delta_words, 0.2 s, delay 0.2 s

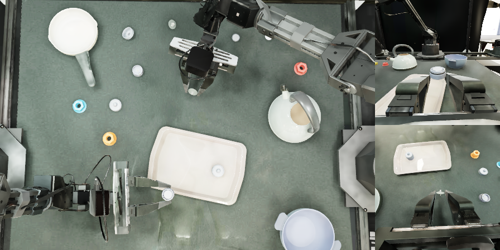R 38 810 176, -23 67 -70, -95 0 32, 21. L -24 761 -62, 100 -8 0, 0 0 -100, 24. Camera 856, 3 99 11, 100 -3 0

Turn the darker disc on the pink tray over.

R left 1 down 20 away 3 tipnear 11 ccw 3 tipleft 3 close 10 L right 0 tipaway 0 close 9
